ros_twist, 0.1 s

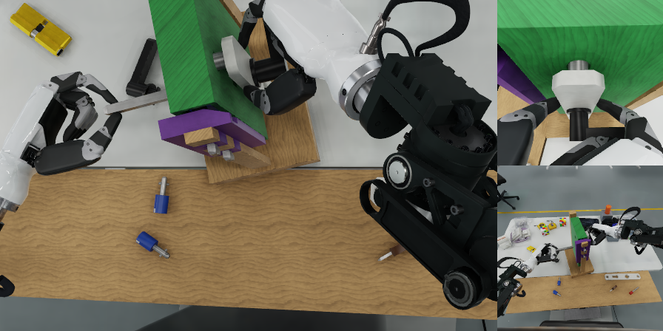R 453 -13 256, -21 70 -68, 96 29 1, 37, tips -3 106 205, -4 164 212, -13 120 143, -34 125 144, -52 130 146. L 403 132 226, 30 -95 -11, 95 30 1, 9, tips 11 121 203, 12 151 207, 20 119 144, 41 125 145, 59 131 146. Camera 317 -162 859, 6 22 -97, 12 -97 -21

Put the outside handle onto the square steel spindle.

right_twist: {linear: {x: -0.005, y: 0.009, z: -0.001}, angular: {x: 0.00, y: 0.00, z: 0.00}}
right_gripper: {position: 0.000}
right_thumb: {thumb_x: 0.000, thumb_y: 0.000, thumb_z: 0.000}
right_index: {index_x: 0.000, index_y: 0.000, index_z: 0.000}
right_middle: {middle_x: 0.000, middle_y: 0.000, middle_z: 0.000}
right_ring: {ring_x: 0.000, ring_y: 0.000, ring_z: 0.000}
right_little: {little_x: 0.000, little_y: 0.000, little_z: 0.000}
left_twist: {linear: {x: 0.000, y: 0.000, z: 0.000}, angular: {x: 0.00, y: 0.00, z: 0.00}}
left_gripper: {position: 0.000}
left_thumb: {thumb_x: 0.000, thumb_y: 0.000, thumb_z: 0.000}
left_index: {index_x: 0.000, index_y: 0.000, index_z: 0.000}
left_middle: {middle_x: 0.000, middle_y: 0.000, middle_z: 0.000}
left_ring: {ring_x: 0.000, ring_y: 0.000, ring_z: 0.000}
left_little: {little_x: 0.000, little_y: 0.000, little_z: 0.000}
